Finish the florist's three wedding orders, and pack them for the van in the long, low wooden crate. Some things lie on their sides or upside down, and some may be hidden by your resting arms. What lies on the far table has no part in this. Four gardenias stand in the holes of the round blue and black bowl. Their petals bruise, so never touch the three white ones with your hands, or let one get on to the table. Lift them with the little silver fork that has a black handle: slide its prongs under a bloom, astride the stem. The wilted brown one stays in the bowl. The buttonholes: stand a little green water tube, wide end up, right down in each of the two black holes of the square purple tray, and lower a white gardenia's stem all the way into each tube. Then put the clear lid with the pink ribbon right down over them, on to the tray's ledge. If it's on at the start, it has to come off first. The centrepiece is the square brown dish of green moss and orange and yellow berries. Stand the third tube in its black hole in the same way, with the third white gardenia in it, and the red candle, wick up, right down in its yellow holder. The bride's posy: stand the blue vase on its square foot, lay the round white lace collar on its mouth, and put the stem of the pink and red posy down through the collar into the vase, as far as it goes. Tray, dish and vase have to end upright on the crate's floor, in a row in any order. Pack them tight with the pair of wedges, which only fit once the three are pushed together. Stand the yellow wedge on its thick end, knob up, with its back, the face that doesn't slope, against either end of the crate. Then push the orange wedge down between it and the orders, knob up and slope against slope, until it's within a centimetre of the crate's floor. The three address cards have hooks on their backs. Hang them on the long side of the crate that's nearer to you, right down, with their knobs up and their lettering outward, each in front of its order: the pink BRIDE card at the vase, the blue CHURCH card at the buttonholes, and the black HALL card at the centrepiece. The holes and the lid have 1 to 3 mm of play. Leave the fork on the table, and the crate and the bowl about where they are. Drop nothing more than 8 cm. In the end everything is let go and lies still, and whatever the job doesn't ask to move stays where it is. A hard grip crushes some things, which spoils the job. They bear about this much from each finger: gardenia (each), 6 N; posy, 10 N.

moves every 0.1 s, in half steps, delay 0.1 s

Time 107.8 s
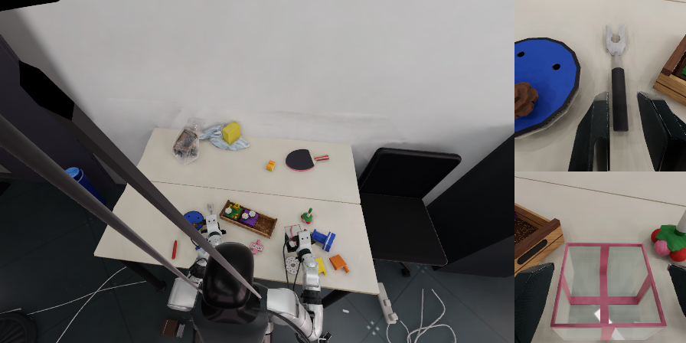C551 R550737359482535592598501519083e552721271 L459741371477550584597501526022e449728296

R496532504
R494534504
R494530504
R494528502
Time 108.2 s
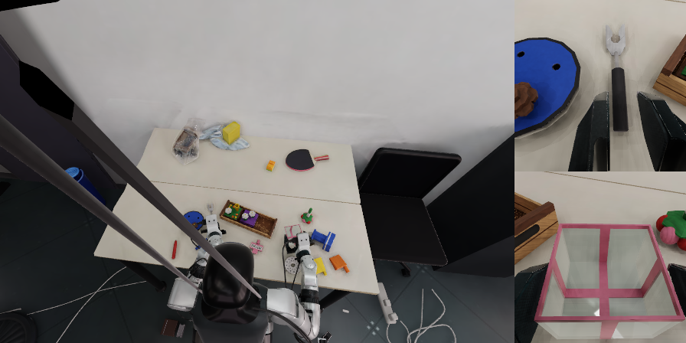C551 R550742360483535592598501518083e551722272 L459741371477550584597501526022e449728296

R496522502
R494516502
R494510502
R494508500
